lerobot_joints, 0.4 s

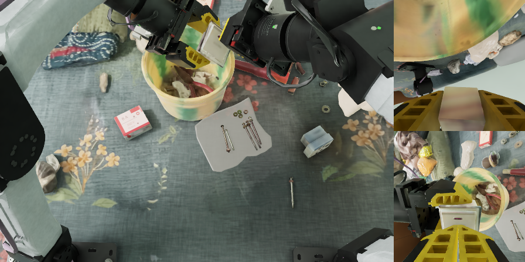R joints 30 79 73 -39 -13 51, 316 -37 258, 50 54 -68, -8 -75 -66, 0. L joints -20 112 101 -67 51 -83, 337 -3 202, -16 -77 -62, 86 -41 29, 38. Camera -6 -7 690, 37 4 -93, 3 -100 -3
{"right_j1.pos": 30.2, "right_j2.pos": 78.6, "right_j3.pos": 73.1, "right_j4.pos": -38.7, "right_j5.pos": -12.6, "right_j6.pos": 51.3, "right_grip.pos": 0, "left_j1.pos": -20.3, "left_j2.pos": 112.4, "left_j3.pos": 100.6, "left_j4.pos": -66.9, "left_j5.pos": 50.6, "left_j6.pos": -82.6, "left_grip.pos": 40}

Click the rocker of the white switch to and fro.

{"right_j1.pos": 30.4, "right_j2.pos": 80.3, "right_j3.pos": 72.9, "right_j4.pos": -36.7, "right_j5.pos": -12.4, "right_j6.pos": 51.3, "right_grip.pos": 0, "left_j1.pos": -20.3, "left_j2.pos": 112.4, "left_j3.pos": 100.6, "left_j4.pos": -66.9, "left_j5.pos": 50.6, "left_j6.pos": -82.6, "left_grip.pos": 24}
